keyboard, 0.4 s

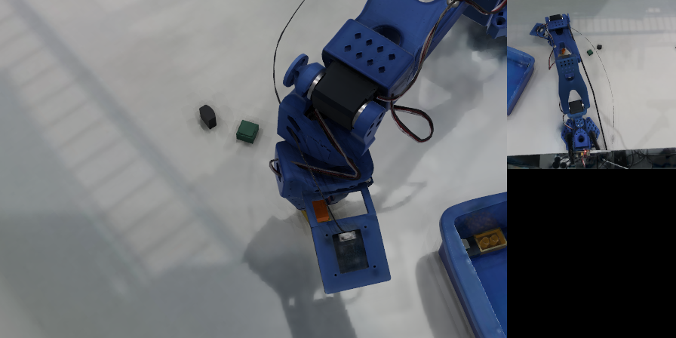R 52 515 229, -2 100 1, -98 -2 -19, 14. Camera 540, -1 90 44, 100 1 0

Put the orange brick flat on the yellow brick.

> r1 i2 l1 z13
